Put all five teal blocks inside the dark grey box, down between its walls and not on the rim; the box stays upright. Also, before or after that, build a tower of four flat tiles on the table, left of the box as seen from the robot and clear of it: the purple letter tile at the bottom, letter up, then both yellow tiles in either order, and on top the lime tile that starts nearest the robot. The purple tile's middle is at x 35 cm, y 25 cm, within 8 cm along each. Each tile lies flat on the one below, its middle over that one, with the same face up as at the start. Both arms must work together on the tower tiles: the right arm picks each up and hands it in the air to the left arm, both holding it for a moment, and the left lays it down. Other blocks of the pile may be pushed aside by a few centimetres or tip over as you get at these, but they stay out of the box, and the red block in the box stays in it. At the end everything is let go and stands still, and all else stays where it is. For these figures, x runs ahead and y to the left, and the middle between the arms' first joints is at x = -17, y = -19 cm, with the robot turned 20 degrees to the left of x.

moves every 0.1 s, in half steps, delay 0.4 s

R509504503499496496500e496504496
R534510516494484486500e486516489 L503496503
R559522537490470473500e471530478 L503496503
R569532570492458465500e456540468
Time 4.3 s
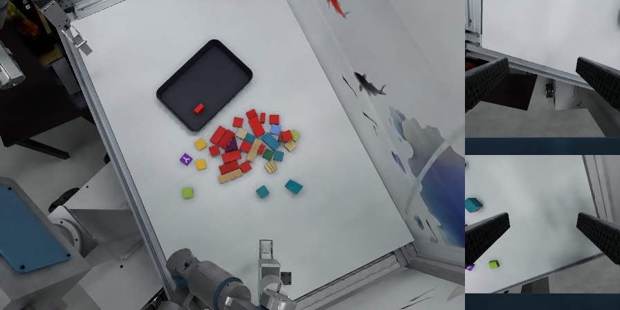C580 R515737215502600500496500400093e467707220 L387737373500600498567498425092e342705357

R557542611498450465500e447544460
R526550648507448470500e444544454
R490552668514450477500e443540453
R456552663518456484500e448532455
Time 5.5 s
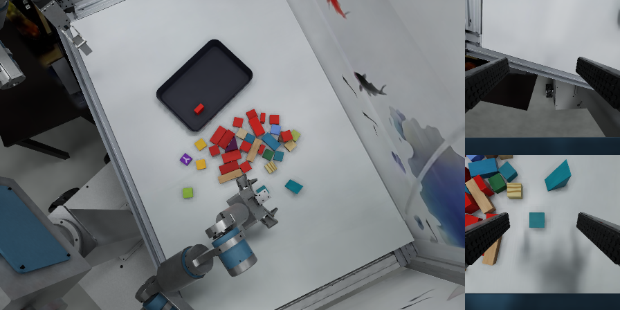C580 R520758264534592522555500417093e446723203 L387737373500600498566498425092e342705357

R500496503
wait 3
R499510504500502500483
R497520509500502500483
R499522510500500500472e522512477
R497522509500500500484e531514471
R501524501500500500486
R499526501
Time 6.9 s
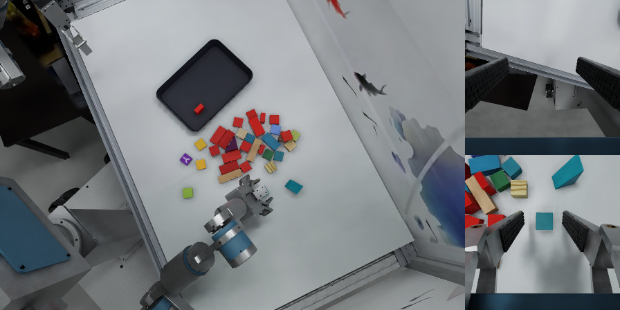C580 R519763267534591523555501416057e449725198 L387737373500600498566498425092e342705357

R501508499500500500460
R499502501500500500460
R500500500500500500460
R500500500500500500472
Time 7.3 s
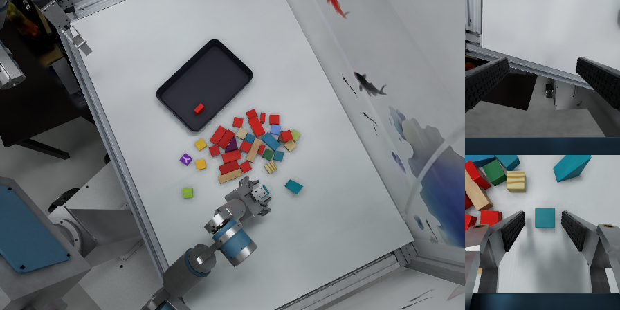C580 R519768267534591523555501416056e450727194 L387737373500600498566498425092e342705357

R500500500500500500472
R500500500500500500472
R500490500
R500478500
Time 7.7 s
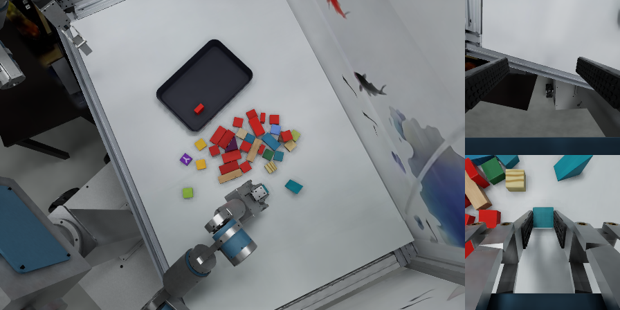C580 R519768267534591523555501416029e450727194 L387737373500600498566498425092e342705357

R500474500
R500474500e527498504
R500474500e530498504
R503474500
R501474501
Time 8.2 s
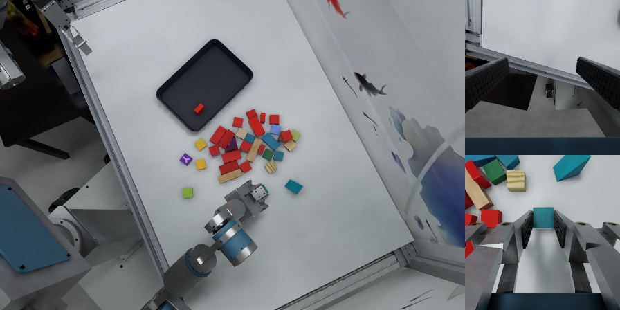C580 R519766267533592522555501416029e451726195 L387737373500600498566498425092e342705357

R500474500
R500484500
R501496501
hold
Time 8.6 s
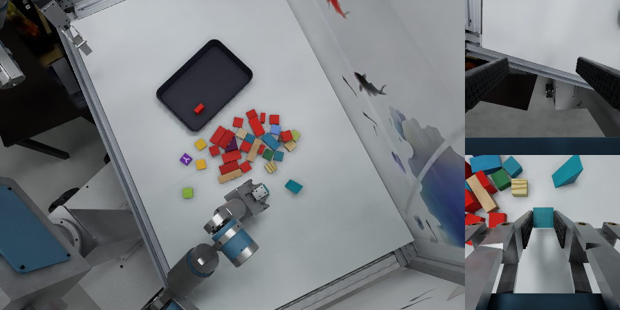C580 R519760267533592522555501416029e455726196 L387737373500600498566498425092e342705357

hold
R495498517500496500490e500498506
R483496564503482497490e503492517
R464494624508466494490e506488528
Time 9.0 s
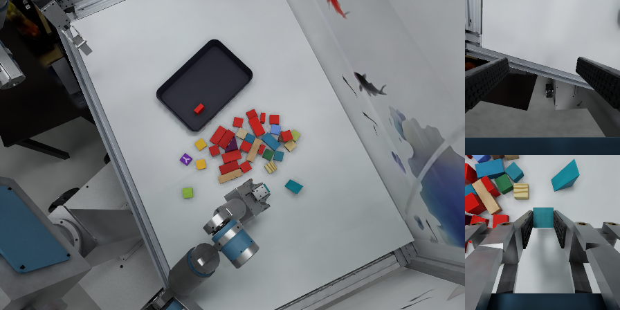C580 R519758267533592522555501416029e456725198 L387737373500600498566498425092e342705357

R439492672514454494490e509482539
R414488701515444493490e511474549
R390486711517440491490e514468555
R371486704517440491490e512464556
R365488684515444493490e511462555
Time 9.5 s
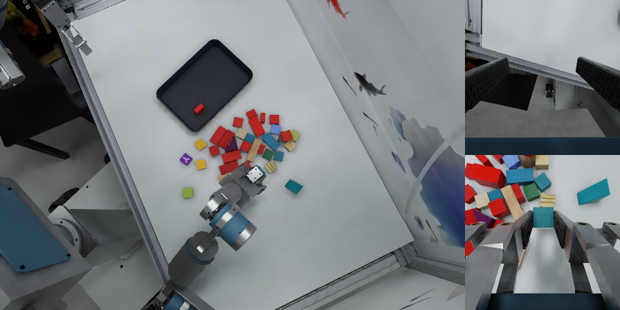C580 R514757285531590531568502427029e457723202 L387737373500600498566498425092e342705357

R371492656514452494490e511462552
R389498626513460493490e509466542
R414502595511470494490e506470534
R439504566507480496490e505476527
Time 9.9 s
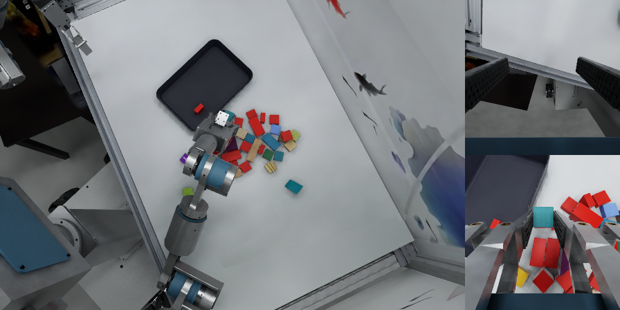C580 R490756328518583553593504463029e460717213 L387737373500600498566498425092e342705357

R467502537503488497490e503484517
R487498516e502494507
R497500503
hold
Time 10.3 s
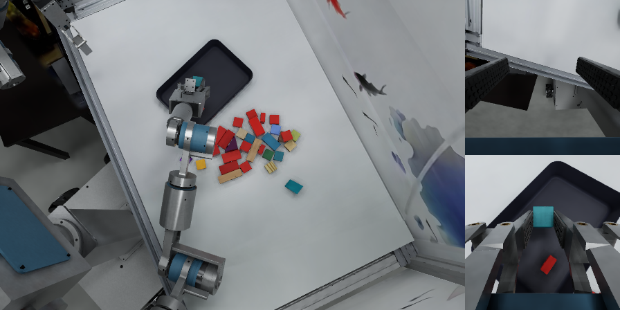C580 R469756352506578563599501489029e461710221 L387737373500600498566498425092e342705357

hold
hold
R500510500
R500518500
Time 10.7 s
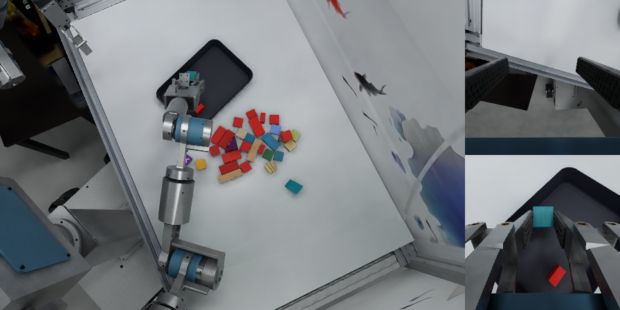C580 R466756355504577563600500493029e462708223 L387736373500600498566498425092e342705357

R500522500
R500522500
R500524500e520504491
R500522500e523504491
R503520500
R500522500
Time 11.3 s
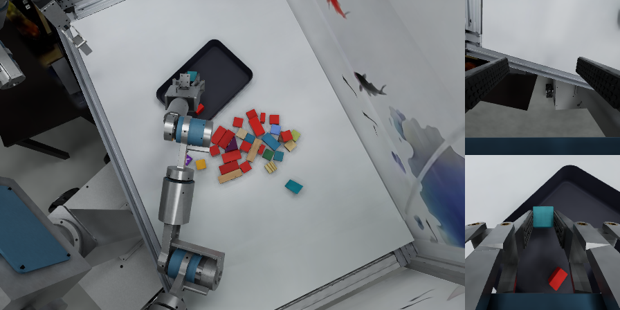C580 R466759356504577564600500493029e462709223 L387736373500600498566498425092e342705357

R500518500
R500514500
R500508500500500500518e514500497
R500502500500500500518e515500496
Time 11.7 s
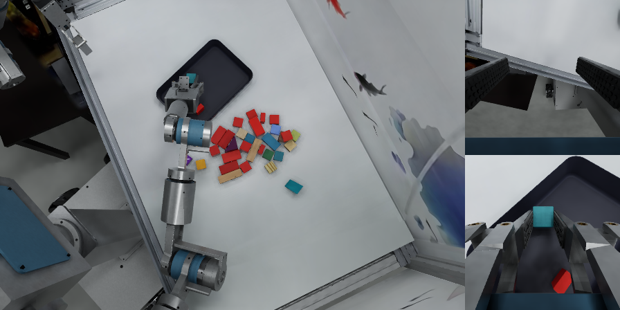C580 R465763356504577564600500494029e464709222 L387736373500600498566498425092e342705357

R503498500501500499516
hold
hold
hold
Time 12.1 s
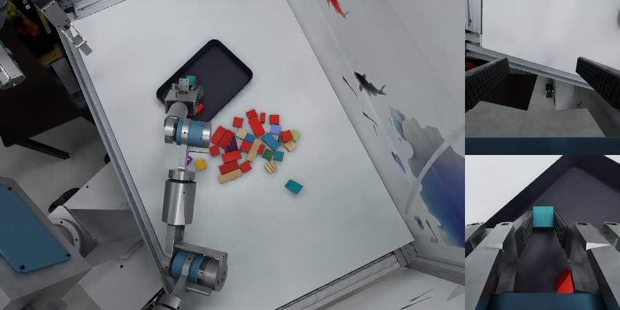C580 R464766356503577563600500495042e464710221 L387736373500600498566498425092e342705357

hold
R500490500
R500482500
R500476500
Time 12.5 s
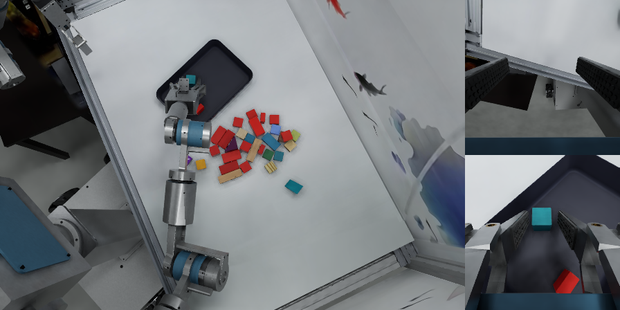C580 R464766356503577564600500494045e465710221 L387736373500600498566498425092e342705357

R500476500
R500476500
R500476500e518490504
R501476501e520490505
R503476500
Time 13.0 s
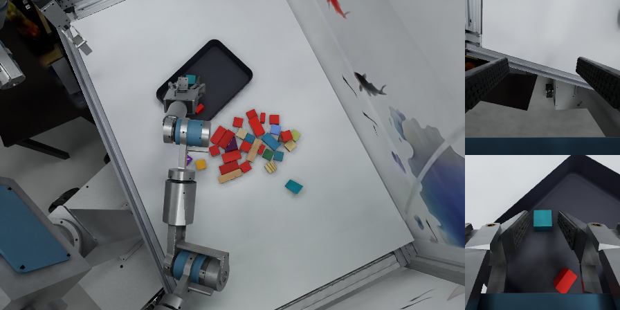C580 R464762356503577564600500495045e466709222 L387736373500600498566498425092e342705357

R500476500500500500514
R500478500500500500514
R500488500500500500509
R500496500
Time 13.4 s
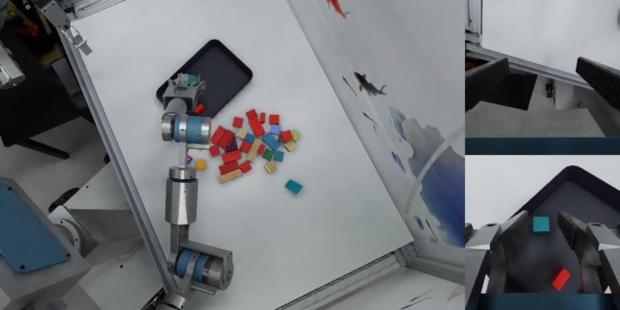C580 R464757356504577564600500494045e468707223 L387736373500600498566498425092e342705357

hold
hold
R507500498499504501500e500500500
R524504493497510503500e503498500
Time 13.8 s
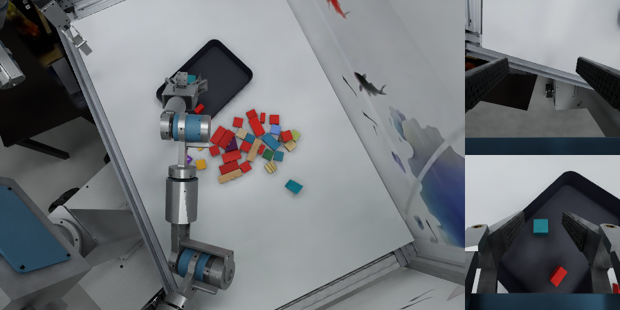C580 R464754356504577564600500494057e469706223 L387736373500600498566498425092e342705357

R548508482494520506500e507496501
R569510472490530507500e509492503
R593512462487538507500e513488504
R607512450487548510500e516488504
R618510436486556512500e518486504
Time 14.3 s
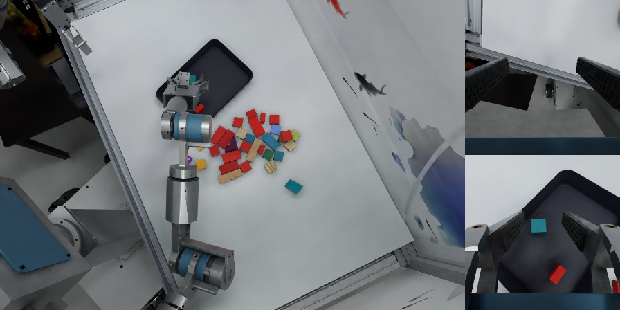C580 R469755354506578562599503486057e469706224 L387736373500600498566498425092e342705357

R625508423486562512500e520484505
R627504412487568510500e520484505
R624500401487572510500e520482505
R617496391490576510500e523480505
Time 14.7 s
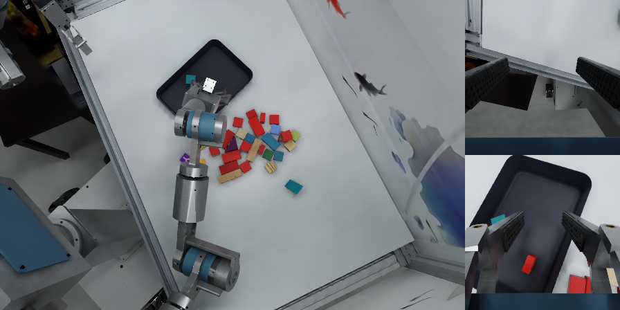C580 R490758344519585549588507452057e472703225 L387736373500600498566498425092e342705357

R610490384492578509500e523480505
R597486380492578506500e521478507
R582482379493578504500e521478507
R569480380492576503500e520478505
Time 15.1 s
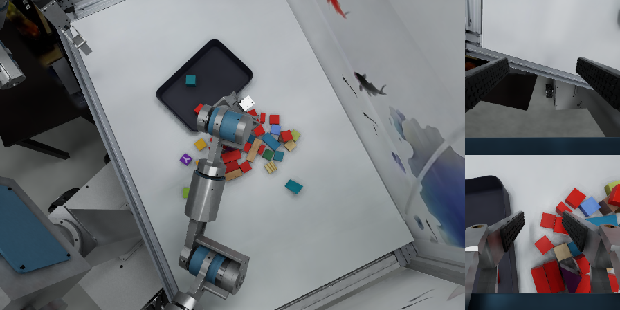C580 R514758326532590530555508417057e476700226 L387736373500600498566498425092e342705357

R555478386493572502500e520478505
R541474398496564499500e518482501
R528476408496558499500e516486501
R520480422494550497500e513484504
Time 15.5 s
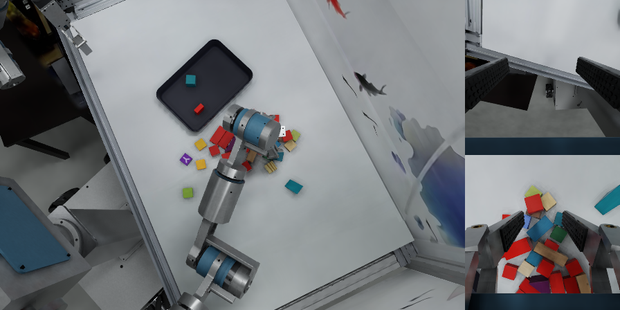C580 R535755297537593500491503400057e481696227 L387736373500600498566498425092e342705357

R513482438494540497500e511486503
R508486455497530497500e508492500
R505492474499516499500e504496499
R501496490e500498500
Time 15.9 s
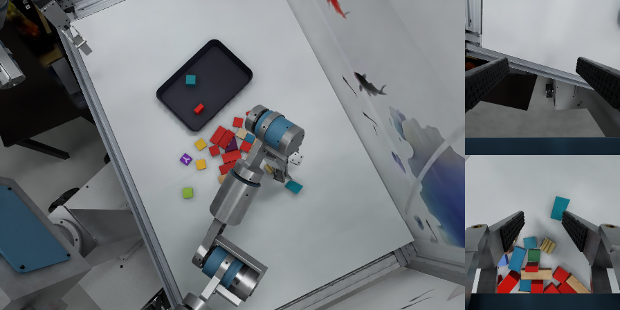C580 R541751279534592483453501412057e484692227 L387736373500600498566498425092e342705357

hold
hold
hold
hold
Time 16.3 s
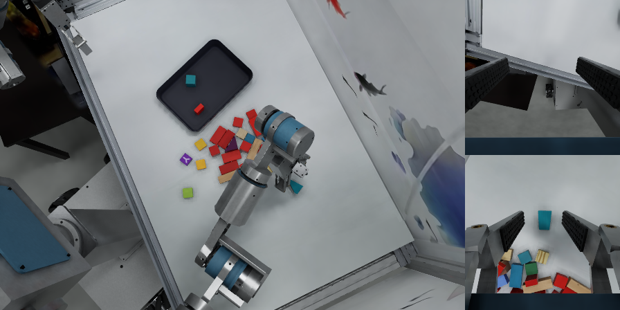C580 R543748271532591475438500422057e485691228 L387736373500600498566498425092e342705357

R501510499
R503520497
R503524497
R501526496
R503526494
R503524494
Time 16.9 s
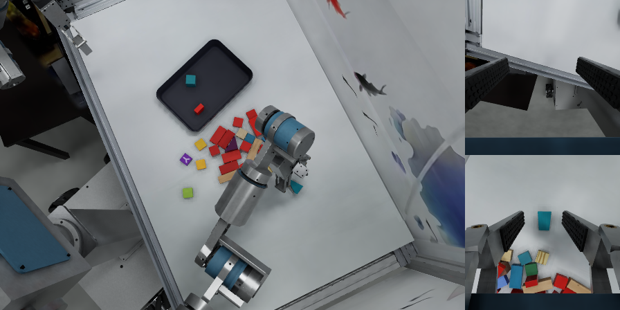C580 R543750271532591475438500422057e485691227 L387736373500600498566498425092e342705357

R503524497
R501524496
R501524496
R501526496
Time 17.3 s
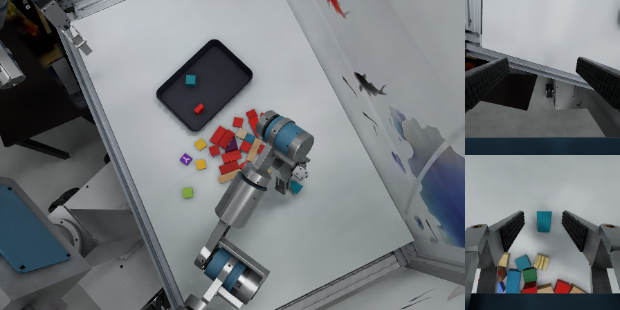C580 R544755270532591475438500422057e485693226 L387736373500600498566498425092e342705357

R501524499
R500524500
R500526500
R499526499
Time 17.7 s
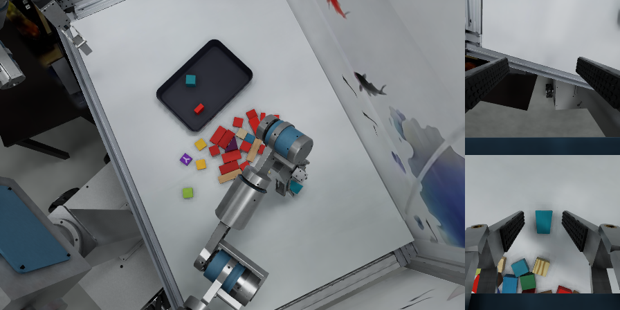C580 R544759269532591475437500422057e484695225 L387736373500600498566498425092e342705357

R497524500e486506503
R499524501e486504503
R501520499
R499514501
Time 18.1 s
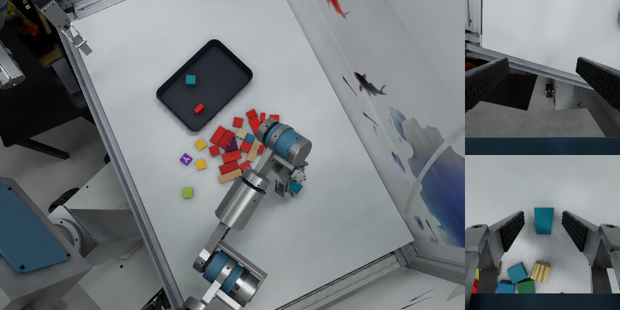C580 R544764269532591475437500422057e483697224 L387736373500600498566498425092e342705357

R499508501500502500460
R500502500500502500460
R500500500500500500460
R500500500500500500472
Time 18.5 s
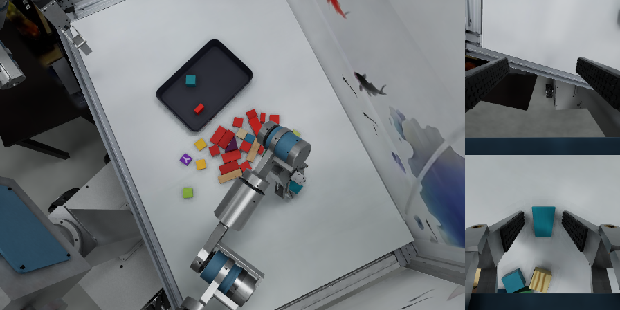C580 R545769268532591474437500422057e482698224 L387736373500600498566498425092e342705357

R500500500500500500472
R500500500500500500472
R500490500
R500480500
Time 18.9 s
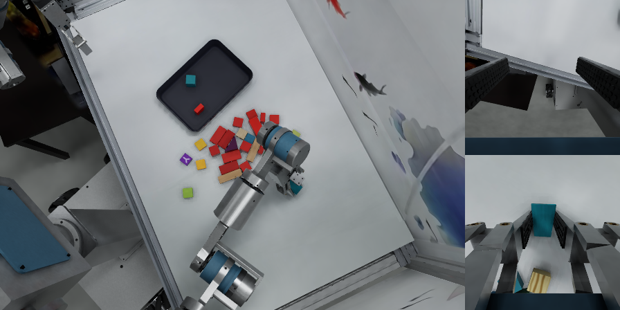C580 R544770268531591473436499423030e482698224 L387736373500600498566498425092e342705357

R500476500
R500476500
R500476500
R500476500
R500476500
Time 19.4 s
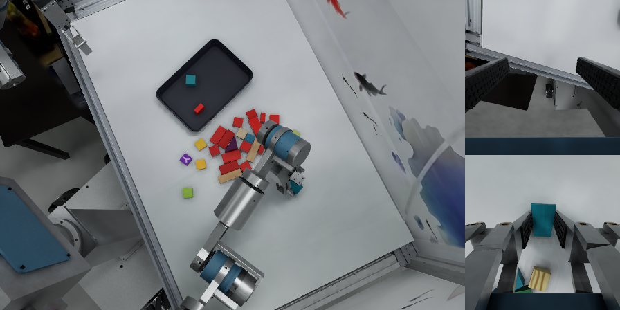C580 R544767268531591474436499423030e482697224 L387736373500600498566498425092e342705357

R500476500
R501476501
R501474501
R500474500
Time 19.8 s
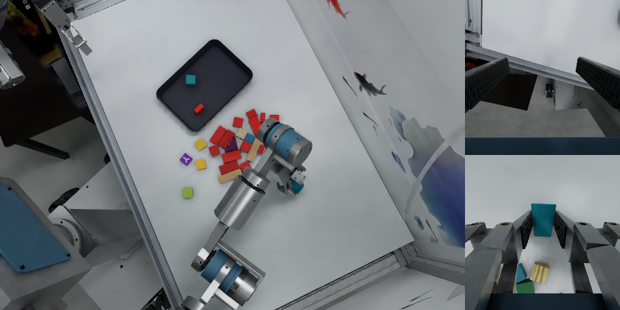C580 R544763268531591474436499423030e483696225 L387736373500600498566498425092e342705357

R500476500
R500488500
R501496499
hold
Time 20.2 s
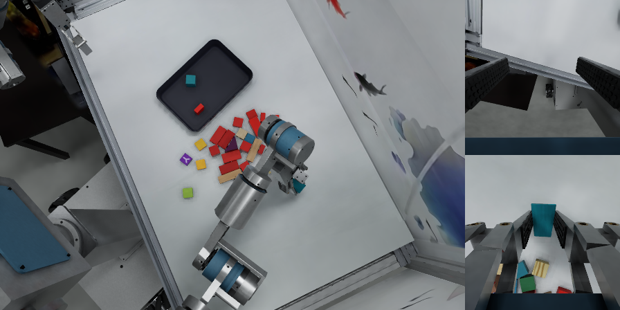C580 R544758268531591474436499423030e484695226 L387736373500600498566498425092e342705357

hold
hold
hold
R499500510501494501490e499504499
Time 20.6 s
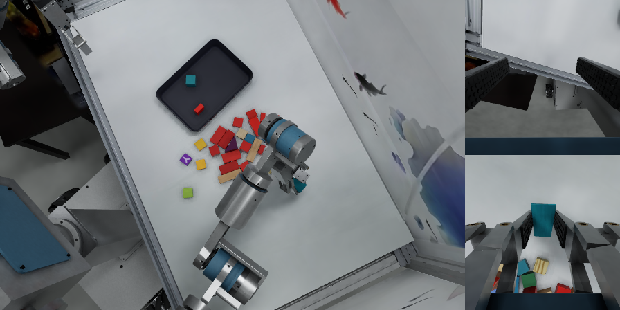C580 R544755269531591474436500423030e484694226 L387736373500600498566498425092e342705357

R492500537503480500490e492506500
R480502572506460497490e484512502
R462500605506440494490e477518500
R440500631506426494490e472518503
R412498651506416494490e468518505
R379496662506408491490e466520503
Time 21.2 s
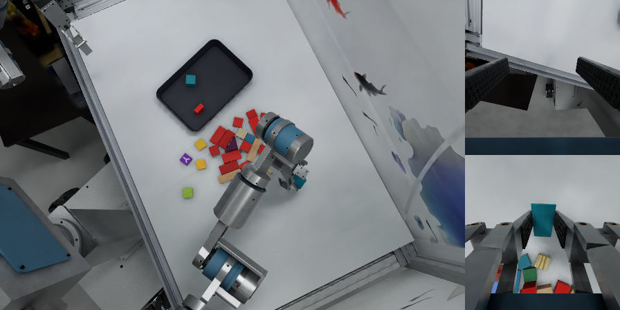C580 R543754276535592481449502414030e482695226 L387736373500600498566498425092e342705357

R348496662505402489490e466522500
R320496648504400487490e465522499
R301498627504402487490e465520499
R294498603504408487490e469518498
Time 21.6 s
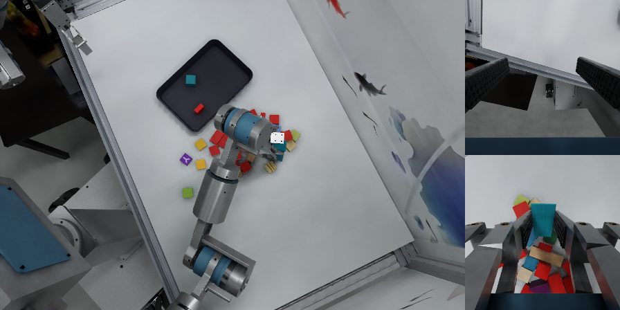C580 R529754303543590505500506400030e477698227 L387736373500600498566498425092e342705357

R302500575504420487490e473514499
R325500551504434490490e477512498
R366500529504450493490e483510497
R420500514503472497490e490506499
